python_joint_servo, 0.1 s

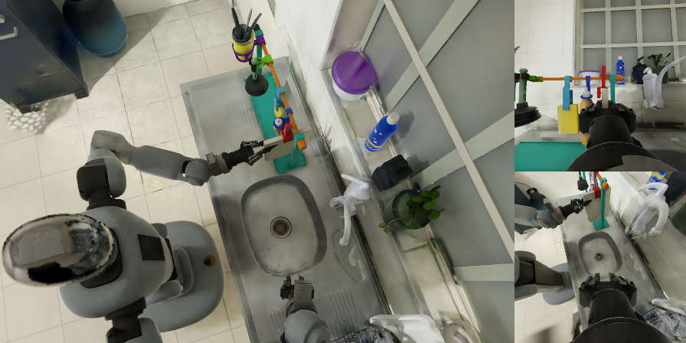R joints -92 -51 50 103 86 -26 -48, 454 -190 305, 14 40 -91, 94 -34 0, 27. L joints 84 -50 -15 -117 -27 -10 -33, 540 267 230, 99 3 17, 3 -100 0, 17. Camera 347 -166 1444, 8 28 -96, 96 -29 0
right.servo_j([-1.605, -0.891, 0.871, 1.803, 1.492, -0.445, -0.846])
right.gripper.move(0.027)
left.servo_j([1.472, -0.866, -0.264, -2.045, -0.464, -0.176, -0.570])
left.gripper.move(0.017)

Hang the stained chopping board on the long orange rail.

right.gripper.move(0.028)
left.servo_j([1.450, -0.871, -0.259, -2.032, -0.466, -0.170, -0.564])
left.gripper.move(0.000)
